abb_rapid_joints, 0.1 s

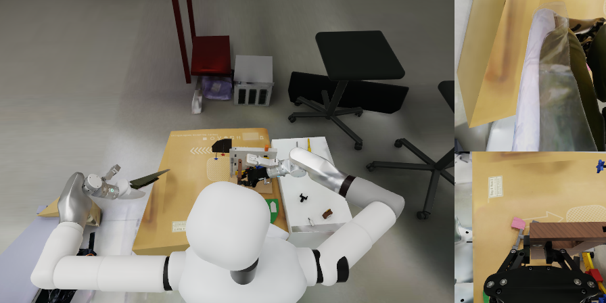R joints 82 55 -98 -100 -17 -36 19, 410 -38 199, 9 80 -59, 99 -10 1, 18. L joints -38 85 55 -82 -31 0 -66, 384 417 113, 19 -48 -86, 19 -84 51, 70. Camera -160 33 1250, 56 -1 -83, -4 -100 -1
T_ROB_R: MoveAbsJ [81.7,54.8,-98.2,-100.2,-17.1,-36.1,19.3], vmax, fine, tool0;
T_ROB_R: g_MoveTo 18.0;
T_ROB_L: MoveAbsJ [-37.6,84.7,54.5,-82.0,-31.4,0.4,-66.0], vmax, fine, tool0;
T_ROB_L: g_MoveTo 70.4;

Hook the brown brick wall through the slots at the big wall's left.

T_ROB_R: MoveAbsJ [80.6,50.9,-98.5,-96.8,-17.7,-35.4,18.6], vmax, fine, tool0;
T_ROB_R: g_MoveTo 0.0;
